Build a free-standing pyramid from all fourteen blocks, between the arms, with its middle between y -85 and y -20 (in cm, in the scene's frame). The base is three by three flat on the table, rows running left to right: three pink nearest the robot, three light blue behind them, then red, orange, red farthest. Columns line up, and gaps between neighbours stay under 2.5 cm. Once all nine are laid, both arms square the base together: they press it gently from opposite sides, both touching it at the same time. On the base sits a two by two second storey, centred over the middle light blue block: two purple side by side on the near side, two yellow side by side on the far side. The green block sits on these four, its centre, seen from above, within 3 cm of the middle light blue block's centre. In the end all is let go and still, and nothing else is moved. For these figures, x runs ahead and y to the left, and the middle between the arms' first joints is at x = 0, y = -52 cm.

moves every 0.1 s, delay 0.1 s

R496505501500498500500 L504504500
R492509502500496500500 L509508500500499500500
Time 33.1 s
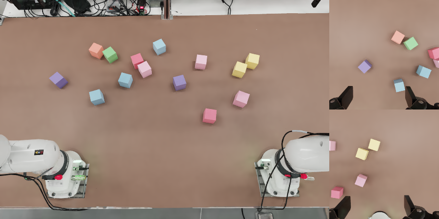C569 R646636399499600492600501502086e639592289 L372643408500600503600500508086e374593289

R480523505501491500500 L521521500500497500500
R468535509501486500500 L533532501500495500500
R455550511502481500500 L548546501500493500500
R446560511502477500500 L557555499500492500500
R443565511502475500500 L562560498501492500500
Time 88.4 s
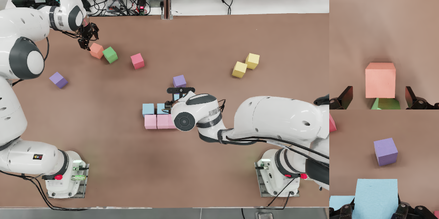C569 R517732348499583556600500502054e596602271 L393740444500600500542500591087e381622335

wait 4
R496505499 L500505501
R494510499 L501510503
R494523498 L501521504
R495535499501500500490 L501531503
R496542498 L501534503
R496545498 L500533503
R496540497 L500524501
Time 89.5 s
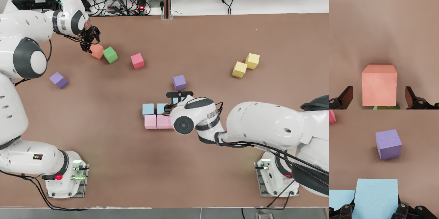C569 R517742347498583556600499505054e589607268 L393748444500600500542500591087e381625338

R495533497 L500516500
R496522497501503502490 L500507501
R498513497500503502490 L501503501
R499505498500503502490
R500500498499502502490
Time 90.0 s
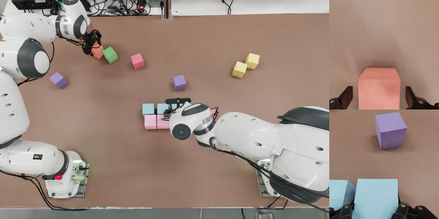C569 R516753346499582557600498505054e581615265 L393753443500600500542500591087e381628339

R500499498499502502490
R500499498499502502490
R500499499499502502490
R500499499499502502490
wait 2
R501499499
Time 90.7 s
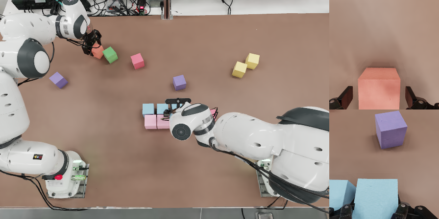C569 R516753345499582557600499504054e581615265 L393753443500600500542500591087e381628339

R502499499
R502499499
R502499499
R502499499
R502499499
R502499499500500500514 L499499501500501500460
R502499499500500500514 L499499501500501500460
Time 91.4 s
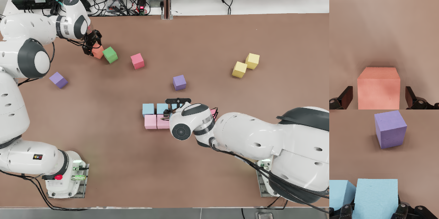C569 R515753345498582557600500503054e581615265 L393753443500600500542500591087e381628340

R502499499500500500514 L499499501500501500460
R501499499500500500509 L499500500500500500460
R501498499 L499500499499500500460
R500498499 L499501499499500500460
R500498499 L499501499499500500460
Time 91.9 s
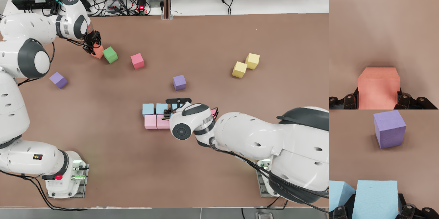C569 R516753345499582557600500503068e581615265 L393753444500600500542500591054e381628340

R500498499
R500498499
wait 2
R503493498 L499493497
R505487497 L499487494
R505472498 L500470495
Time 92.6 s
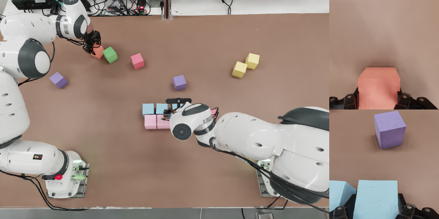C569 R516752345498582557600500503068e582614265 L393753444500600499542501591054e381628339

R504458498 L501453495
R504453499 L502437495
R504453499499499498500 L503428494501501500490
R516464498494500498500 L512434486501504500490
R526474497490501498500 L522443479500506500490
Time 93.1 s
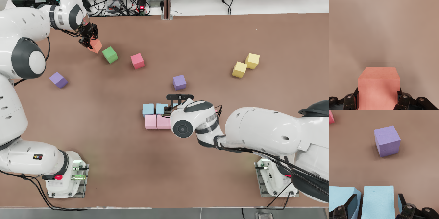C569 R516741344498583556600501501068e590607266 L392740445500600499542501591054e381624337

R548485493482503499519 L539460464500511500490
R564492489475506500519 L552473451500515500490
R576495485470507501518 L562486438500519500490
R581494482467508503506 L565491431500521500490
R572495480469507505500 L564493430501522501490
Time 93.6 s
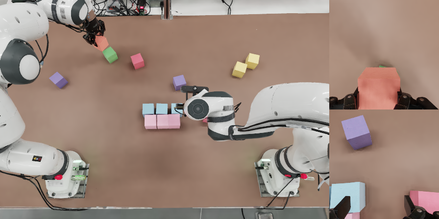C569 R537737342504594534600498492086e609596279 L410726435501600498557501582054e385614327

R563496481472506506500 L561494431502522501490
R547499485479505506500 L559493432503522502490
R535502490484504505500 L557493433504522502490
R519502497490503503500 L556493434504523502490
R508501503495501502500 L556494435505523502490
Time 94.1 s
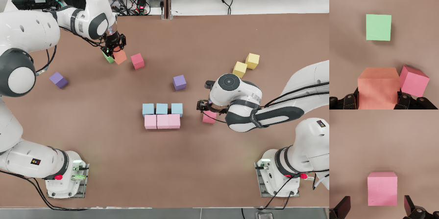C569 R559740334501600503599499484086e630592289 L438726413502600496577501564054e390607318

R500498508 L556494437505523502490
R497496511 L556494438505523502490
R495495512 L556495439505523502490
R495494513 L556496441505523502490
R495494513 L556500442505523502490
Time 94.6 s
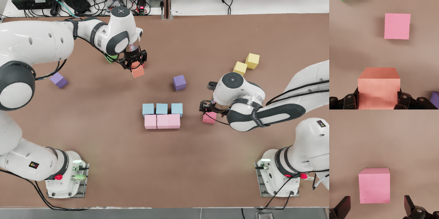C569 R562741332501600499599499484086e632592290 L462725393502600495590500543054e395604311

R495494513 L556504443505523501490
R495494513 L553510447505522501490
R496495512 L550516452504521500490
R498497508 L543519462504518500490
R499499503 L537520470504515500490
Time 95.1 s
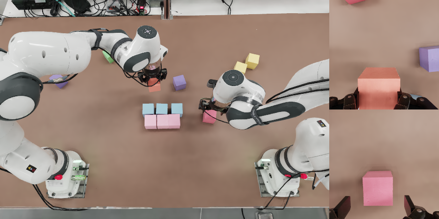C569 R561739335499600499599501484086e632592290 L487727369500600496599501514054e402605308

L527515482504511500490
L520509490503508500490
L512504497503505499490
R501502500 L507500501504503499490
R502502501 L504499503504503499490
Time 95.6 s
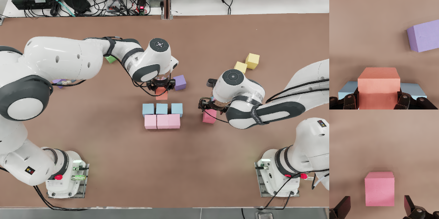C569 R560739335499600500599501484086e632592290 L495732362499600496600501504054e407607309

R502502501 L503498502504502500490
R502502501 L503499502504502500490
R501502501 L503499502504502500490
L503499500503501499490
L502499499
hold
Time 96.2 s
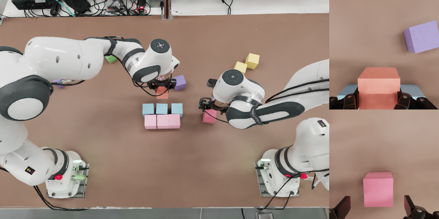C569 R561739335500600500599500484086e632592290 L497732363500600499600500501054e407607309

L498501499
L497501499
L497501499
L497501499
L498500499
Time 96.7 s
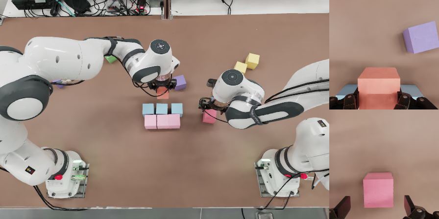C569 R561739335500600500599500484086e631592290 L497732363500600500600500502054e407607309

hold
hold
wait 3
R498505500 L499504500
R497510500 L498509501501500501490
R497521500 L498523500
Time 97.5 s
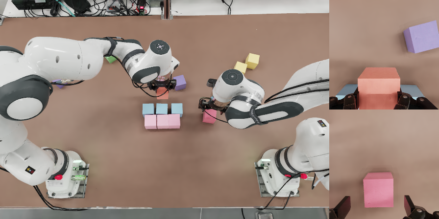C569 R560740335500600499599500483086e630592289 L496733362500600500600500502054e407608309

R498531502 L499535500501501500490
R501535504503498498500 L501544499
R504535506504498497500 L502548498
R506527505504498497500 L503543497
R505518504503498498500 L503537497
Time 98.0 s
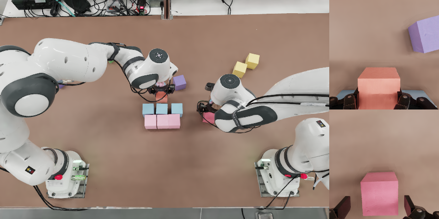C569 R559749334499600498598501482086e616594285 L495744361500600501600500501054e409610312

R504508505 L502526498
R503502505 L500518498
R501498505 L499510500
R501497504 L499506501
R500497504 L500504502
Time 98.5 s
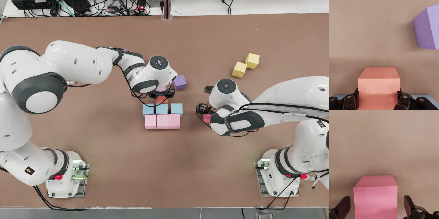C569 R560753334502600500599498483086e608596282 L496751359501600500600499501054e411614315

R500497503 L500504503
R500497502 L500504503
R500497500 L500504502
R499498498 L501503501
R499498497 L501502501
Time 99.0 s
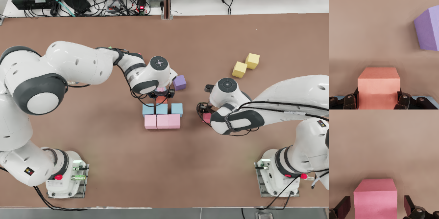C569 R561753336501600501599499484086e608596282 L495752360500600501600500501054e412614314

R499498497 L501502501
R499498497 L501501501
R500498497 L501501501
R501499497
R502500498
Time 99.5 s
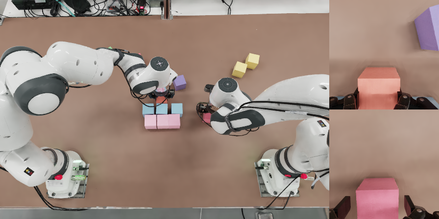C569 R560752335500600500599500484086e609596283 L495752360500600501600500501054e412614314

R503501498
R503501498 L501500501
R502501499 L501500501
hold
hold
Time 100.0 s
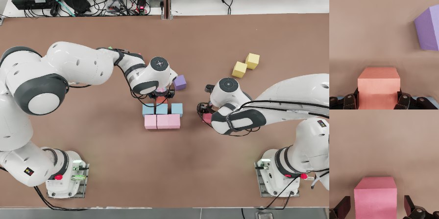C569 R561752335500600500599500484086e610596283 L495752360500600501600500501054e412614314

hold
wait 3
R499500500500500500460 L500499500500500500533
R499500500500500500460 L500499500500500500533
R499500500500500500460 L500499500500500500533
R499500500500500500460 L500500500500500501523
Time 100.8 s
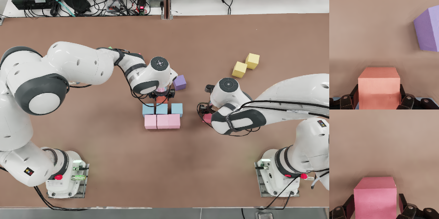C569 R561752335500600500599500484063e610596283 L496752360500600501600500501069e412614314

R499500500500500500460 L499500500500500501510
R500500500500500500460
R500500500500500500460
R500500500500500500460
hold
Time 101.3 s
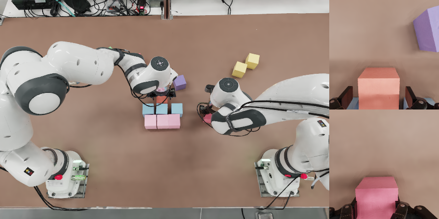C569 R561752335500600500599500484053e610596283 L496752360500600501600500501087e412614314

hold
hold
hold
L499493498
L497487497
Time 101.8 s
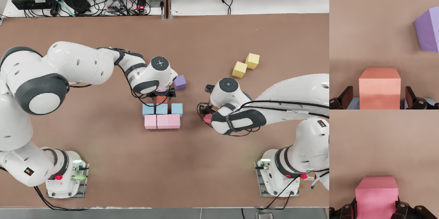C569 R561752335500600500599500484053e610596283 L495752360499600501600501501087e412614314

R498493501 L497470496
R496487502 L497454496
R486470508500498500490 L493444502500499499500
R477454514500497499490 L490442507499497499500
R461442522499496499490 L480453523499495499500
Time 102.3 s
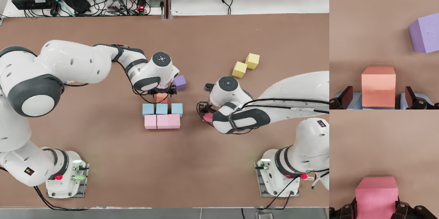C569 R559749336500600501599500486053e613595284 L496743362498600502600502502087e410611312

R450436528499496500490 L472466535498494498500
R443443536500495499490 L463481551497492498500
R441454542502494497490 L457491562497490498500
R443474544503493495490 L454496569497489498500
R443493544504493494490 L456499571497488497500
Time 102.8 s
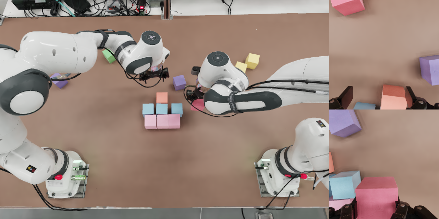C569 R541728344494600497599505491053e620593286 L486733377498600503599502513087e404608312

R449513543505493492490 L460504571496488497500
R454527540505494491490 L463508571496488497500
R463533534504495491490 L468514568496490497500
R469533529503496492490 L472518564496491496500
R477526522502497493490 L479519554497492496500
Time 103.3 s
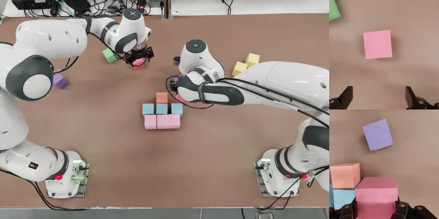C569 R521726356494600498600506499053e599601284 L465734408496600503594502533087e400614322

R483519516501498494490 L484518546497494496500
R490512510501499495490 L492513532497496496500
R494509506501499496490 L497507521497498496500
R497508504500499496490 L502502511498500497500
R499508503500499496490 L505498504498502497500
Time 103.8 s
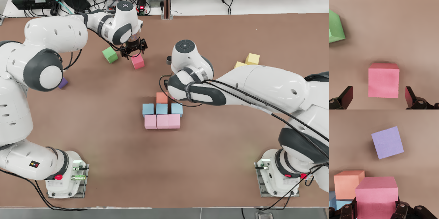C569 R516730361497600499600503501053e590607285 L457741423497600501591502542087e400622331

R499509503500500496490 L506497500498502497500
R499509502500500496490 L505497498498502497500
R499509503501500497490 L505497498498503497500
R498508503 L505498498498503497500
R499505502 L504498498498502497500
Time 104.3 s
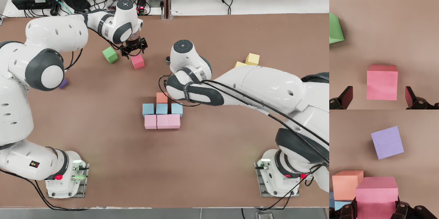C569 R516731361499600499600501502053e589608285 L457741424498600501591502542087e400623332

R499502501 L502498499
hold
R500497499
R501496499
R501497498
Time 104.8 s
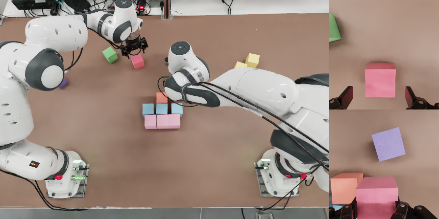C569 R516733362500600500600500503053e587609285 L458740424500600499591500541087e400623332

R502497498
R502497498
R502497498
R502497498
R502497498
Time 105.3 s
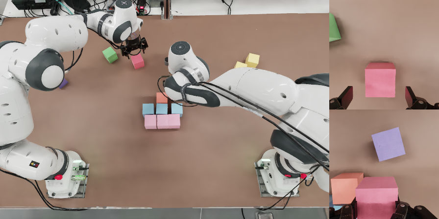C569 R515732362500600500600500502053e587609285 L458740424500600499591500540087e400623331

R502498498
R503499498
R503500498
R503501499
R502501499
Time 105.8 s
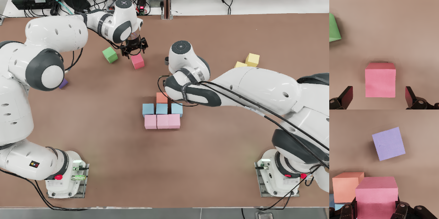C569 R515732361499600500600501501053e588609285 L458740424500600499591500540087e400623332

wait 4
R498505501 L501505502
R496510502 L502510503
R496524501 L502521503
R495538501 L502532503
R494548501 L503536504
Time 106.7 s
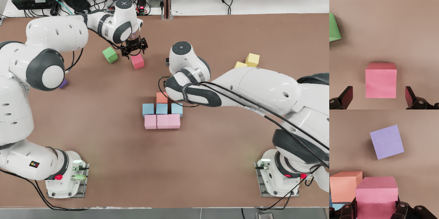C569 R516733360500600499600500501053e587609285 L457742423500600499591501541087e400624332

R493553503 L504536506
R493549504 L504529506
R492543504 L503521505
R494532503 L503512505
R495524503 L503507506503500500500
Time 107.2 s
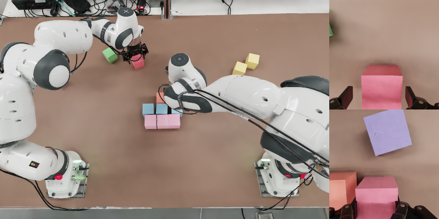C569 R516747358501600499600499500053e582614286 L457751422499600497591502541087e401628334

R495516504 L502505506503500500500
R495512505 L502505506
R495511505 L502504506
R495511505 L502504505
R495511505 L501505504
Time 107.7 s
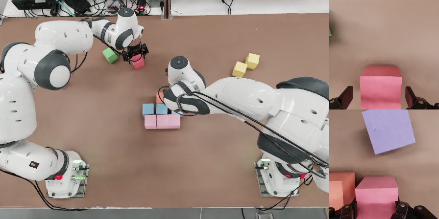C569 R516749358501600500600499501053e581616286 L458752423500600498591501541087e402628335

R495511505 L500505503
R497510505 L499504502
R497508505 L499502501
R497504504
R496501502
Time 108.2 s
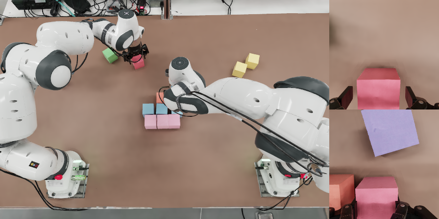C569 R516752358500600500600500501053e580617286 L458753424500600499592500540087e402629335

R496499502
R498499501
hold
hold
hold
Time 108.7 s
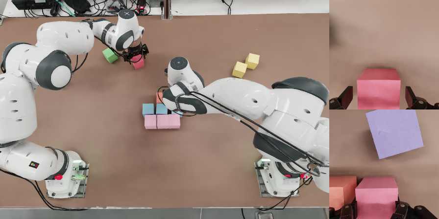C569 R515752359500600500600500502053e579618287 L458753424499600500591501541087e402629335

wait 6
R501500498499500499514 L500499499500500500460
R501500499499500499513 L500499499500500500460
R500499499500500499513 L500499499500500500460
R500499500500500500508 L500499499500500500460
L500500499500500500460
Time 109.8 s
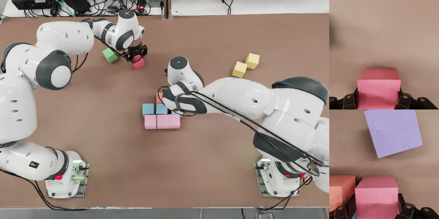C569 R515752359500600499600500502066e579618287 L458753424499600500591500541056e402629335

L500500499500500500460
L500500499500500500460
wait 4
R502493499 L499494493500501500490
R504487498 L499489487500502500490
R504469498 L502473475500504500490
R505452497 L504459464500506500490
